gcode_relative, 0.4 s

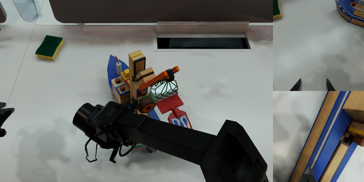R 323 13 61, 51 -25 -82, 74 -35 57, 0. L 306 322 188, 67 -37 -64, -49 -87 0, 28. Camera -3 -8 719, 57 2 -82, 3 -100 0

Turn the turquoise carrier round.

T1 G91 G1 X-4.6 Y0.6 Z-0.4 A-0.4 B-0.6 C3.0 S0.0
